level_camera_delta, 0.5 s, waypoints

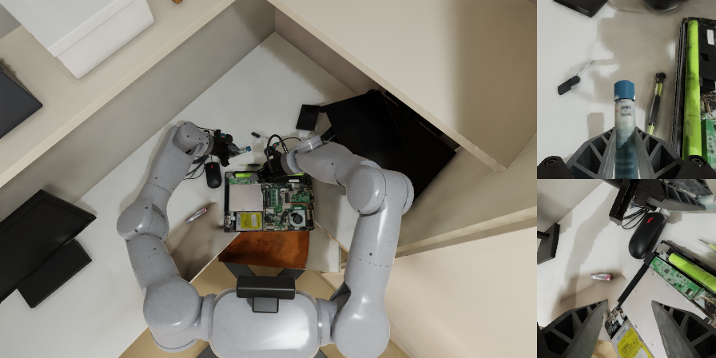R -46 1079 358, -73 68 -7, 54 64 54, 37. L -110 1164 484, 63 76 15, 28 -4 -96, 14. Camera 1232, 1 95 31, 100 -1 0

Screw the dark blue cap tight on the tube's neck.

R501500500500500500501 L512546540498493518486
